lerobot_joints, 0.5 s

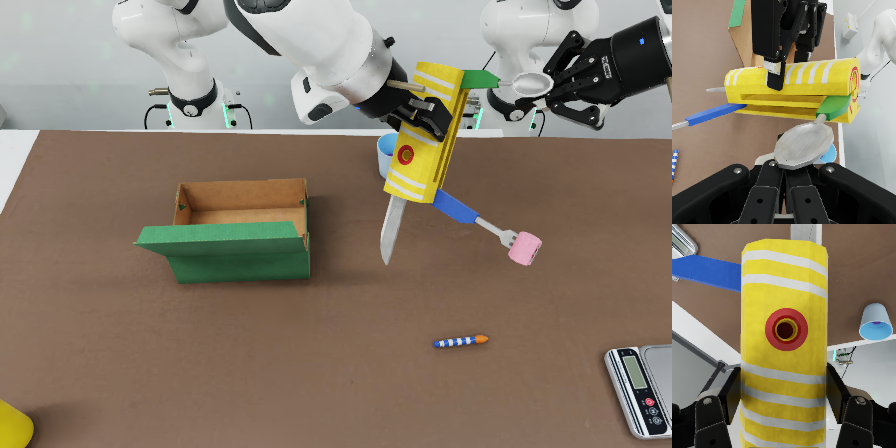R joints 20 23 13 -65 32 93 67, 506 84 369, -26 55 -79, -61 -73 -31, 69. L joints -1 5 -2 -81 -48 76 69, 529 210 440, -20 -72 -66, -92 -9 37, 0. Camera 1064 -33 896, -59 -1 -81, -1 100 0
{"right_j1.pos": 20.0, "right_j2.pos": 22.7, "right_j3.pos": 13.4, "right_j4.pos": -65.2, "right_j5.pos": 32.0, "right_j6.pos": 93.3, "right_j7.pos": 67.1, "right_grip.pos": 78, "left_j1.pos": -0.9, "left_j2.pos": 5.1, "left_j3.pos": -2.3, "left_j4.pos": -81.0, "left_j5.pos": -47.5, "left_j6.pos": 76.2, "left_j7.pos": 68.6, "left_grip.pos": 0}

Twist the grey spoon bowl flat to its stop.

{"right_j1.pos": 28.9, "right_j2.pos": 31.0, "right_j3.pos": 10.4, "right_j4.pos": -47.7, "right_j5.pos": 13.9, "right_j6.pos": 83.0, "right_j7.pos": 74.8, "right_grip.pos": 32, "left_j1.pos": 4.0, "left_j2.pos": 1.6, "left_j3.pos": 0.3, "left_j4.pos": -83.1, "left_j5.pos": -52.9, "left_j6.pos": 75.7, "left_j7.pos": 71.0, "left_grip.pos": 46}
